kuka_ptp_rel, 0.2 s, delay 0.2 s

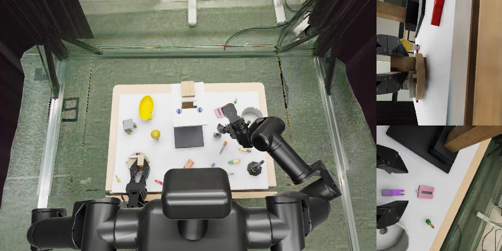R joints -16 -43 29 -116 -66 66 -29, 452 -180 94, 48 17 -86, 47 -88 9, 57. L joints 0 60 -79 -109 -143 36 -62, 284 215 50, 92 -5 -38, 2 100 -10, 28. Camera 3 16 1334, 34 -1 -94, -2 -100 1

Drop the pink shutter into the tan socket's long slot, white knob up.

R: PTP_REL {A1 -1.93, A2 2.75, A3 -0.12, A4 4.71, A5 0.54, A6 -0.67, A7 0.24}
R: GRIP(55.6)
L: GRIP(14.1)
